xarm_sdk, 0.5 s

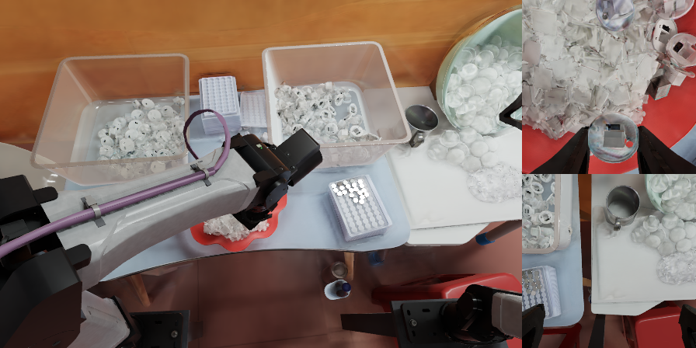R 274 -353 314, 47 0 -88, 2 -100 1, 90. L 230 70 98, 24 4 -97, 71 -69 14, 31. Camera 23 78 652, 44 -4 -90, -4 -100 2
right.set_servo_cartesian([274.4, -352.7, 313.9, 179.1, -28.1, 1.6])
right.set_gripper_position(850)
left.set_servo_cartesian([229.8, 70.2, 98.3, 171.5, -11.2, 47.2])
left.set_gripper_position(293)

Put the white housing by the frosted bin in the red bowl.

right.set_servo_cartesian([274.3, -352.7, 313.9, 179.1, -28.1, 1.6])
left.set_servo_cartesian([246.3, 84.0, 85.7, 168.7, -8.0, 52.9])
left.set_gripper_position(244)
